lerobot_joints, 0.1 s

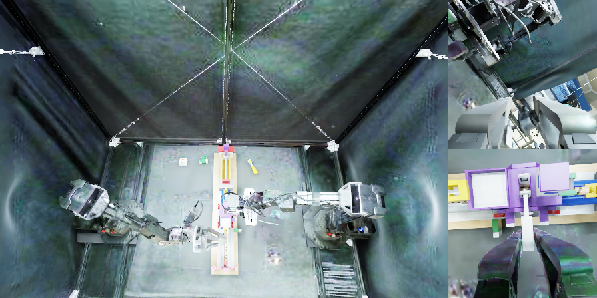R joints -8 -4 29 9 37 -13, 33 -71 141, -4 43 -90, 100 0 -5, 11. L joints -21 -3 43 -31 -46 -36, -96 -2 255, 1 -100 1, -50 0 86, 26. Camera -208 17 1216, 45 -1 -89, 2 -100 2
{"right_j1.pos": -8.3, "right_j2.pos": -4.5, "right_j3.pos": 29.5, "right_j4.pos": 9.3, "right_j5.pos": 37.3, "right_j6.pos": -12.5, "right_grip.pos": 17, "left_j1.pos": -20.9, "left_j2.pos": -3.1, "left_j3.pos": 43.3, "left_j4.pos": -31.2, "left_j5.pos": -46.2, "left_j6.pos": -36.1, "left_grip.pos": 43}

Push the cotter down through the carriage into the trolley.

{"right_j1.pos": -8.2, "right_j2.pos": -4.4, "right_j3.pos": 29.3, "right_j4.pos": 9.1, "right_j5.pos": 37.3, "right_j6.pos": -12.4, "right_grip.pos": 0, "left_j1.pos": -20.9, "left_j2.pos": -3.1, "left_j3.pos": 43.3, "left_j4.pos": -31.2, "left_j5.pos": -46.2, "left_j6.pos": -36.1, "left_grip.pos": 45}
